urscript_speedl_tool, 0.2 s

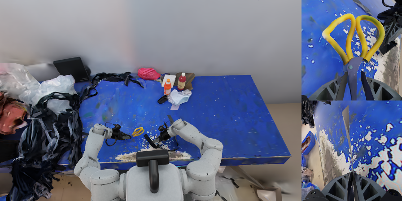R -2 1257 468, -77 59 -23, 33 69 64, 3. L -186 1241 507, 81 58 7, 47 -58 -67, 23. Camera 1305, -1 82 57, 100 2 0

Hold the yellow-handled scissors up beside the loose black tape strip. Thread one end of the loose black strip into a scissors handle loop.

speedl(in_tool([-0.002, -0.001, 0.001, 0.00, 0.00, 0.00]), a=5) # right
rq_move(255) # right
speedl(in_tool([0.029, 0.008, 0.049, 0.00, 0.00, 0.00]), a=5) # left
rq_move(255) # left
